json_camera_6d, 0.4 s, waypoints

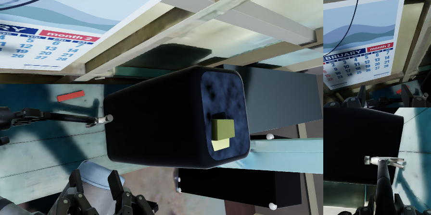R -410 32 894, 68 -2 73, -69 29 66, 32. L -91 98 350, -38 -64 66, 76 19 62, 54. Camera 1044, 64 -12 -76
{"right": {"position": [-0.410, 0.032, 0.894], "rotation": [0.229, 0.956, -0.181, -0.695, 0.291, 0.658], "gripper": 0.032}, "left": {"position": [-0.091, 0.098, 0.350], "rotation": [0.522, -0.743, -0.418, 0.762, 0.187, 0.620], "gripper": 0.054}}

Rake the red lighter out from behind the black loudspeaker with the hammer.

{"right": {"position": [-0.417, 0.056, 0.897], "rotation": [0.209, 0.909, -0.360, -0.681, 0.400, 0.613], "gripper": 0.000}, "left": {"position": [-0.091, 0.098, 0.350], "rotation": [0.517, -0.748, -0.415, 0.764, 0.186, 0.617], "gripper": 0.055}}
